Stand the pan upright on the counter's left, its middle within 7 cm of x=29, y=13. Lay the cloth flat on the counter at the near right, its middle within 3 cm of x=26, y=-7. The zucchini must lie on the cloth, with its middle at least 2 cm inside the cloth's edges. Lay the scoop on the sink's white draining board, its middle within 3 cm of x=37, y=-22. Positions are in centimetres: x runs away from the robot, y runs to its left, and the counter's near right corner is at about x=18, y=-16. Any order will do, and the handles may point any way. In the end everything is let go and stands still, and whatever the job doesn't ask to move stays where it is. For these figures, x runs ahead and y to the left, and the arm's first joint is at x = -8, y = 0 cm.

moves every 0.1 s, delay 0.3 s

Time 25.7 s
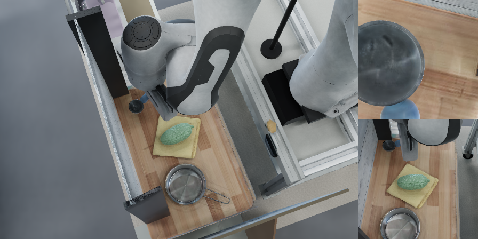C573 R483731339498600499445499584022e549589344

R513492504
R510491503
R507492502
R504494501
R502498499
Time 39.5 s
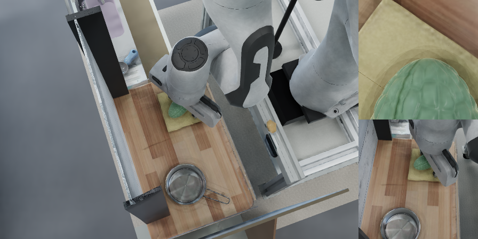C573 R504744335497600500422498562064e543593345

R511441503501501497500
R510426503502505499500
R515415504503509499500e627455467
R522410505505511499500e643464453
R527415504505511499500e642476452
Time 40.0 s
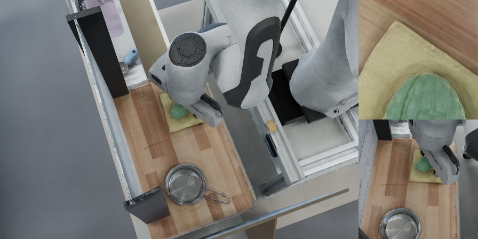C573 R503735332500600496423503564064e554587347

R527421504505511500500
R526440506504508501500
R524458507503506501500
R522477507503504500500
R519490507502503499500
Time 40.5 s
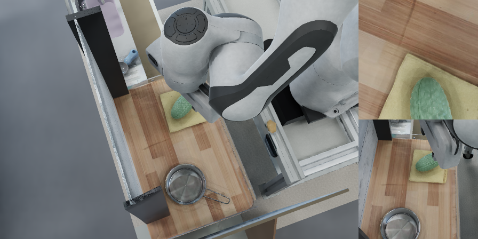C573 R505708329500600498434502575064e586578339

R517497506501502498500
R516499505
R515499504
R514498504
R512498504
